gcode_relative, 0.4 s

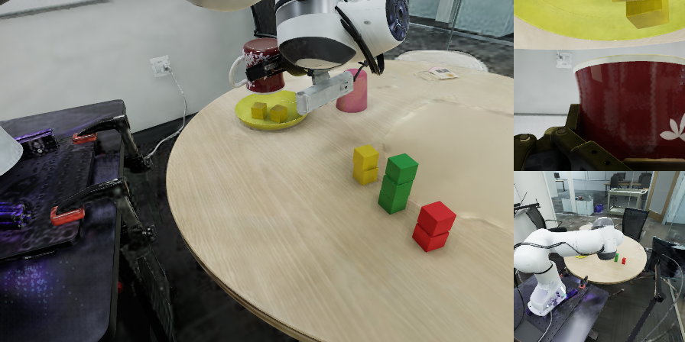R 520 178 114, -30 84 -44, -94 -34 1, 83. Camera 306 -496 375, 20 77 -61, 95 -31 -9

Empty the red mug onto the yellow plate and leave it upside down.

G91 G1 X-51.2 Y-30.1 Z2.7 A0.0 B0.1 C5.8 S43.0
